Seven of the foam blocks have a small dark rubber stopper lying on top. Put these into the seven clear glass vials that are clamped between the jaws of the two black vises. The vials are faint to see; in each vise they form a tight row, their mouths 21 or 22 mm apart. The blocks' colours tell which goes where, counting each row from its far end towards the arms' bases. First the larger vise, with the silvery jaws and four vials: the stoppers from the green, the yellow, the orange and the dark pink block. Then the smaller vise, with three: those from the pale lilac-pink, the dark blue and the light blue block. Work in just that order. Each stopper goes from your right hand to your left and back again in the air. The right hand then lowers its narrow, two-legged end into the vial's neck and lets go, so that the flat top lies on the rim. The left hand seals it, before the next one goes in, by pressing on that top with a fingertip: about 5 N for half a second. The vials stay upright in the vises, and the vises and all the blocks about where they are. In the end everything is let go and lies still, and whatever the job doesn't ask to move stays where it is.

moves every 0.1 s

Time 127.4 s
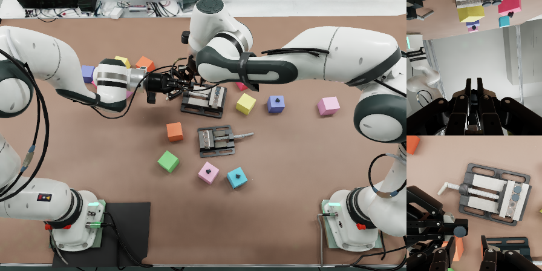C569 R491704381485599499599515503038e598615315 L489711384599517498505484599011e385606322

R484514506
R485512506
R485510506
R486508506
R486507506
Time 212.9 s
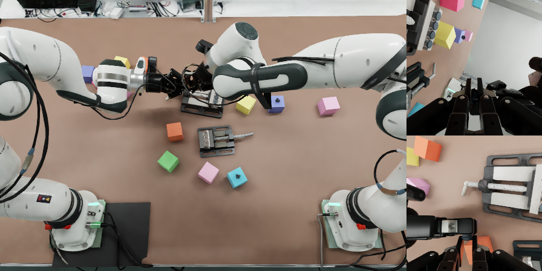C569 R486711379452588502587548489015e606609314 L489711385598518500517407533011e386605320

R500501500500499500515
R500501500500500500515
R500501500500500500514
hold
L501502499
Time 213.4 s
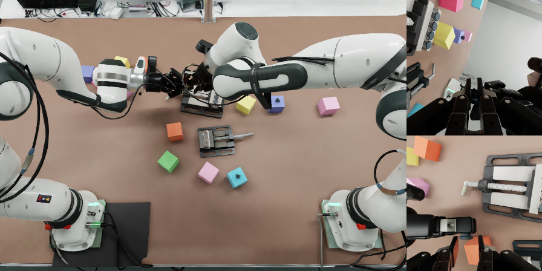C569 R486711379452588502587548489030e606609314 L489711385598518500517407533011e386605320

L501502499
L501502499
L501502499
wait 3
R501499500
R502496500
R505491500
R509485500
R512479500
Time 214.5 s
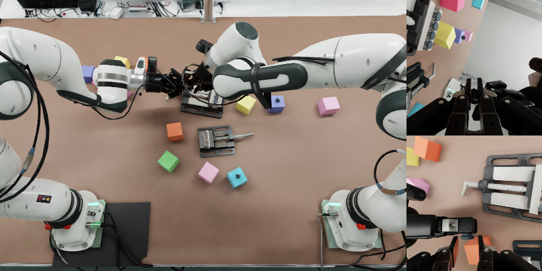C569 R486710379452588502587548489030e606609313 L489711385598518500516407534011e386605320

R515473499
R513474500500497494508 L501500500486497499500
R509478501501495488508 L501500500471494499500
R504482504502493482508 L500500500458492499500
R499485509503493480500 L500499501453491499500
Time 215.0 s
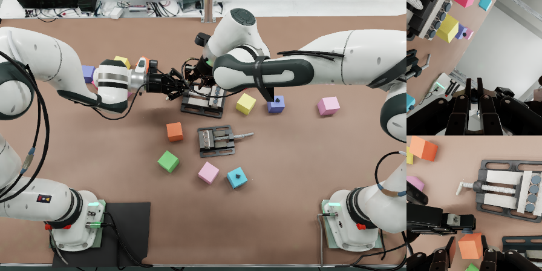C569 R490704379460592500592540492038e607607312 L489711384598518500515417553011e386605321

R494488512502493479500 L499499502451490499500
R489492515502493480500 L499500502450490499500
R489499516501495486500 L498500503450490499500
R489503515501497492500 L497500503450490499500
R491512513501499497500 L497501504464492500500
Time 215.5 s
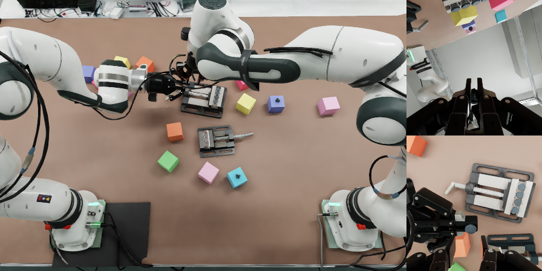C569 R489700381481598499598519500038e599613314 L490711384599517500506465594011e386605321

R495515510 L497501504479495500500
R497513507 L497502503490497500500
R497511506 L497502503495498500500
R496509506 L497502503497498500500
R495508507 L497501504
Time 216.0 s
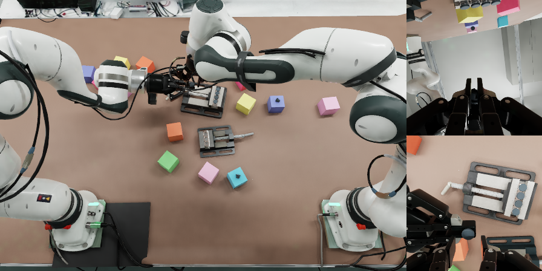C569 R489705381483598498599517500038e597616316 L490711384599517500503482598011e386606321

R495508507 L497500504
R495509507 L498500503
R495508507
R495508506
R496505506
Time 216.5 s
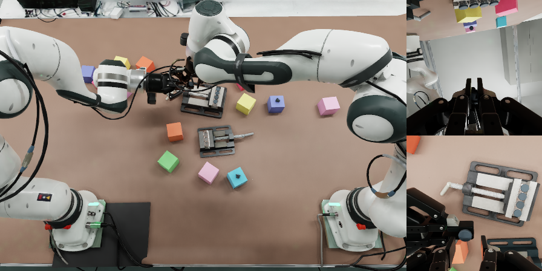C569 R488708382483598498599517500038e596617316 L489711385599517501502483599011e385606321

R496503506
R497502506
R497501506
R497501506
R497501506
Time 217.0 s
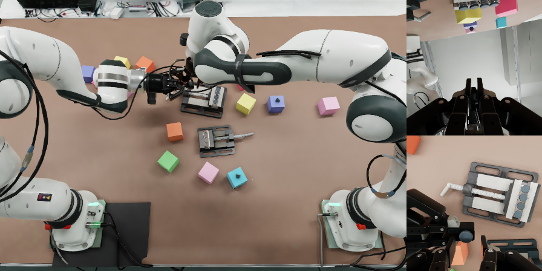C569 R488708382483598498599517501038e596617316 L489711385599517501502483599011e385606321

R497501505
R498501503
R499501502
hold
hold
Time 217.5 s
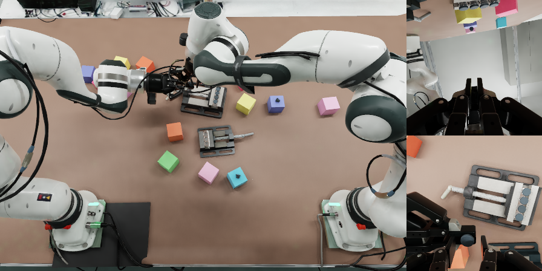C569 R487709383483598500598517501038e596617316 L489711385599517501502483599011e385606321

hold
hold
R499499500500500500477
R499499500500500500477
R499500500500500500477
R500500500500500500492
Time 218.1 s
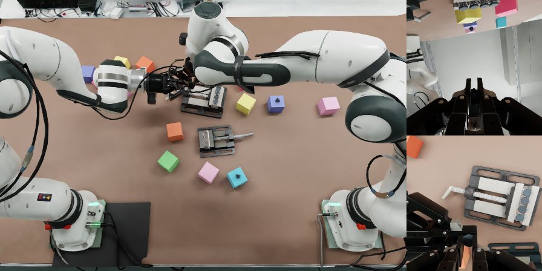C569 R487708383482598501598518501015e596617316 L489711385599517501502483599011e385606321

hold
hold
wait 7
L500500499500500500521
L500500499500500500521
L500500499500500500518
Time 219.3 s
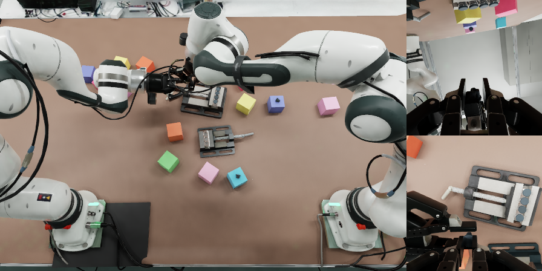C569 R487709383483598500598517501015e596618316 L489711385599517501502483599029e385606321

L499500499500500501505
hold
R500498499
R500498499
R500498499
R500498499
R500498499
R500498499
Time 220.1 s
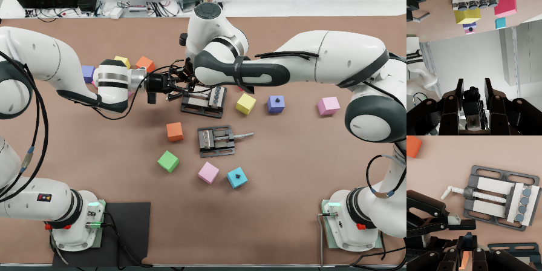C569 R487709383483598500598517501015e596618317 L489711385598518501502483598032e385605321

R500498499 L494499498
L489499498
L475496498
L463493496
L467492495
R506505486500499498500 L464490492500503502500
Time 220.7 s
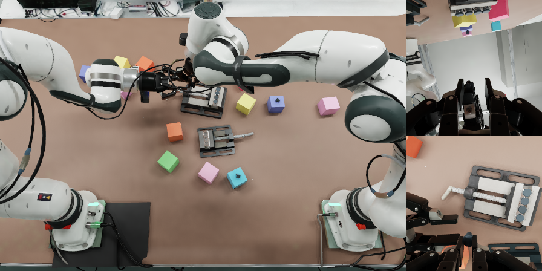C569 R487709383482598500598518501015e596617316 L481711387598520504499482598032e384603318

R511511474500498497500 L462490490501504506500
R516517462500497496500 L468492490501504511500
R522520455501497495500 L473494490502504515500
R523519457502498495500 L480498491502504516500
R526518457503498495500 L486502491502504517475
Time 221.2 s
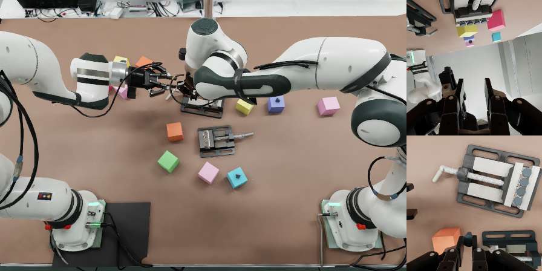C569 R489715371487599497599513504015e596614313 L471708387594533503503480598030e382598309

R527518458503498496500 L490507491502504518475
R527518458503498496500 L493511492502504518478
R527521458503498496500 L496514492501504518494
R527522458503498496500 L497515493501505518500
R526523458503498496500 L498515494501505518500
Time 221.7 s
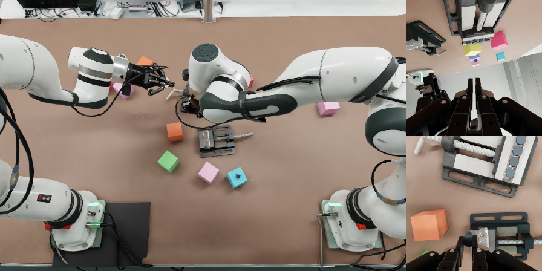C569 R495722355494600497599507508015e598609308 L469712386585553503510479597006e384595303

R522531468503498497500 L500515497502505518500
R518538477503498497500 L502514499502504518494
R515542486503498498500 L504513501502504517514
R511536494 L505514501502505520500
R506530499 L506515502502506522500
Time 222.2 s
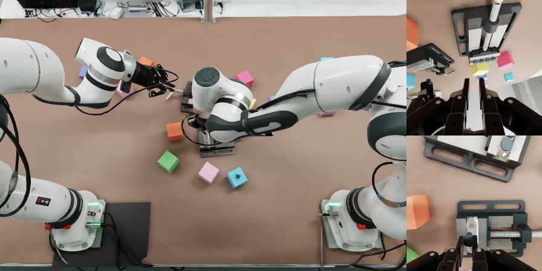C569 R500733347498600499599502511015e598609306 L469717385570572502518480596018e386595301

R502523502 L507516503502506524491
R500518503 L509517504502506524486
R500513502 L509520505502506524488
R500510502 L508523507501506524500
R500509502 L507526509501506525500
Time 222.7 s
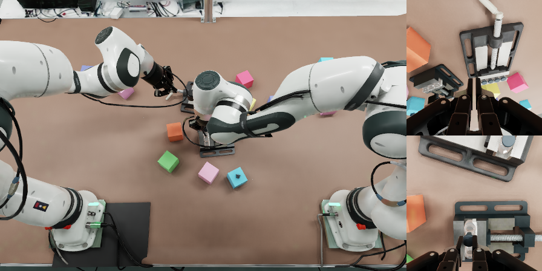C569 R501737347498600499599502511015e597610307 L470719384544590502529484594007e390595300

R500508502 L507528510500506525500
R500508502 L508529510499506524500
R501508501 L507528508498506521500
R501506500 L504526508497505519500
R501503500 L501524509497505519500
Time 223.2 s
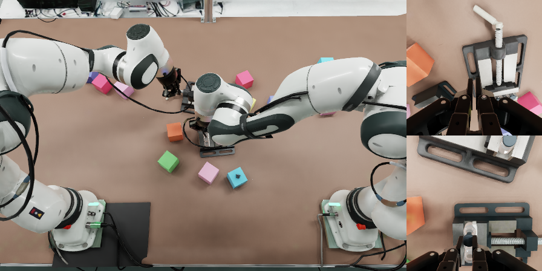C569 R501739347497600500599503510015e596610307 L473724384519598502536491593007e396598304

L499523509497505519500
L499523509498505519500
L498521509498504516500
L497519509498503511500
L495517509498503508500
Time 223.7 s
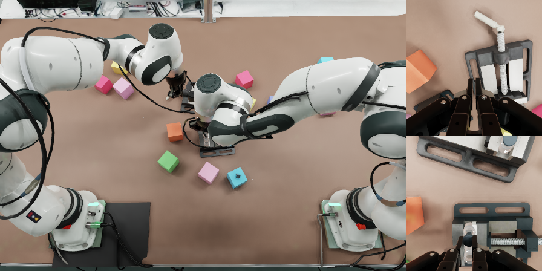C569 R501739347497600500599503510015e596611307 L475727385505600501540497592007e401602308

L492515509498502506500
L491513508499502506500
L492512507499502506500
L495511506499502504500
L499509504499501503500
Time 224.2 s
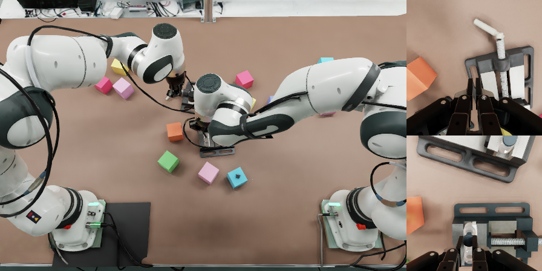C569 R501739347497600500599503510015e596611307 L473730386501600501541499591007e402603310

L500506503
L500502501
hold
L499496499
L499496498
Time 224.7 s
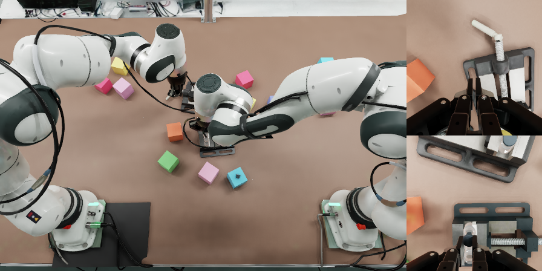C569 R501739347497600500599503510015e596611307 L473732387500600500542500591007e403605311

L499497498
L498497497
L498497497
L498497497
L498498497
L498498497
L498500497
L499501497
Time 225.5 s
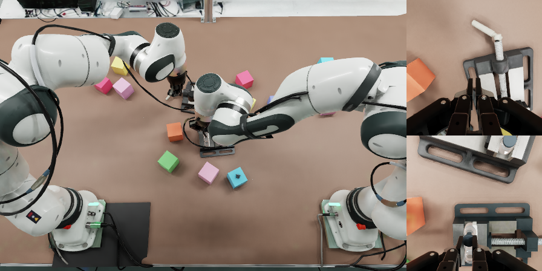C569 R501739347497600500599503510015e596610307 L473731387500600500542500591007e403604311

L499501498
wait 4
R500502499
R500504499
R499506498500501499500
R499508498
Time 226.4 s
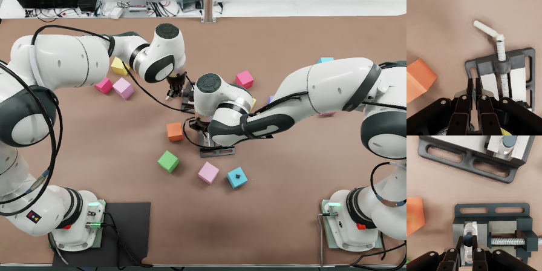C569 R501739347497600500599503510015e596610307 L473731387499600500542500591007e403604311

R499509497
R499510497
R499511497
R499511497
R499511497
R498511497
R498511497
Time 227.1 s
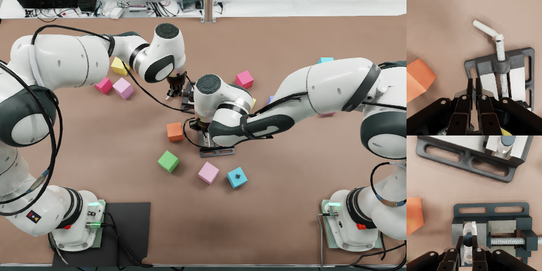C569 R501740347498600501600502509015e596611307 L473731387500600500542500591007e403604311

R498510498
R497508499
R496504501
R495501502
R496499503
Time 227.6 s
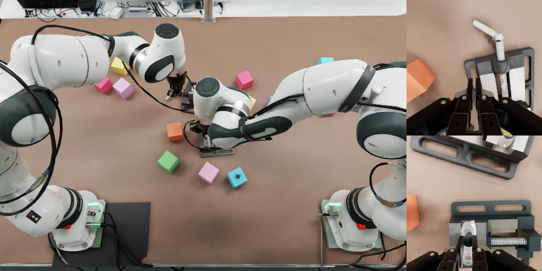C569 R501742346498600500600502510015e595612307 L473731387500600500542500591007e403604311

R496499502
R497500502
R498500501
hold
hold
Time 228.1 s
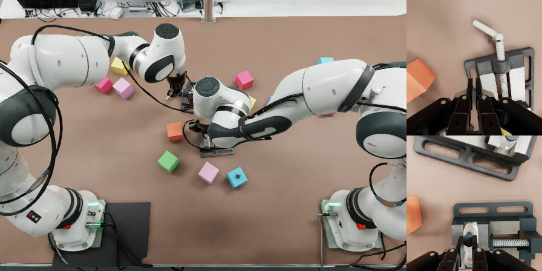C569 R500742347498600500600502509015e595612307 L473731387500600500542500591007e403604311

R500501500
hold
R500501499
hold
hold
R500501500
R501502500
R501502500
R500502500
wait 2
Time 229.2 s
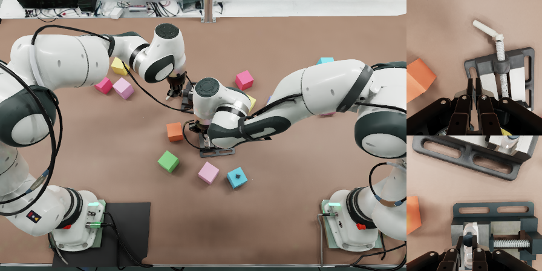C569 R500743346498600500600502510015e594612308 L473731387500600500542500591007e403604311

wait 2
R500502500
R500503501
R500504501
R500504501
R500503501500500499516
R500501501500500499516
R500500501500500499515
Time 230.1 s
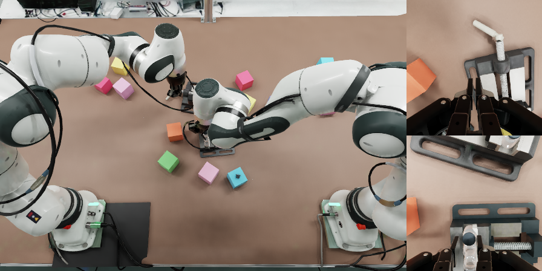C569 R500744347498600501600502510027e594613308 L473731387500600500542500591007e403604311

hold
hold
hold
hold
hold
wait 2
